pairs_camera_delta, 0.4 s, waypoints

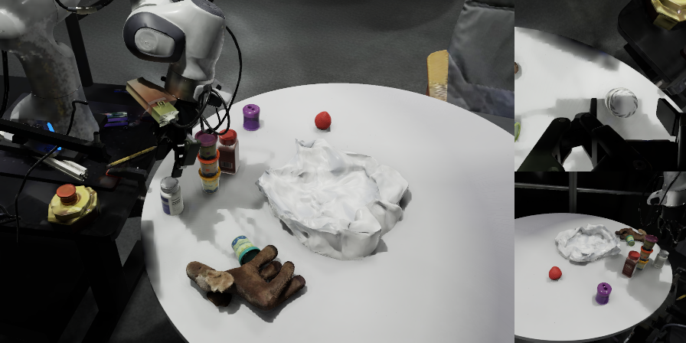R -187 -13 1149, -29 83 47, -58 -55 60, 68. Camera 906, 0 -73 -68

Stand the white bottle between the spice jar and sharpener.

position x=-3 y=+57 z=+56 rotation rx=+3.4 ry=+2.6 rz=-2.9 grip=-1
